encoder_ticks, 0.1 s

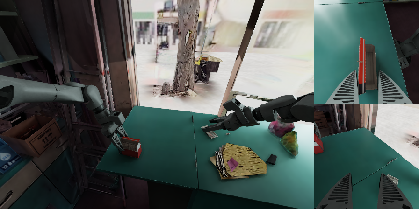R joints 28 -87 -94 -108 64 -25 27, 601 -261 154, 49 51 -70, 74 -68 3, 81. L joints -46 49 127 -72 -38 -9 -61, 538 213 63, -10 -40 -91, -97 24 0, 58. Base. Camera 60 25 644, 84 1 -54, 1 -100 0
2367,1057,977,814,2771,1765,2350,81,1530,2611,3489,1226,1619,1949,1350,58,0,0,2048

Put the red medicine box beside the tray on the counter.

2410,1071,999,808,2712,1720,2468,81,1530,2611,3489,1226,1619,1949,1350,50,0,0,2048
